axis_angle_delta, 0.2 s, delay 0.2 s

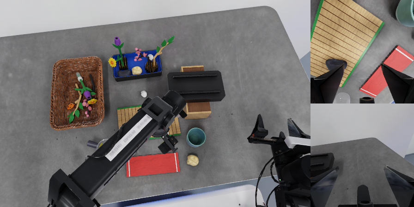R 281 -382 168, 95 -24 -22, -25 -97 -5, 88. L 305 -24 63, 0 1 -100, -86 -51 -1, 74. Camera 161 0 743, 36 -5 -93, -13 -99 0

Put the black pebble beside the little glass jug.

left position: 3.1 3.4 0.6; rotation: -0.07 -0.03 -1.00 7.4; gripper: 7.5
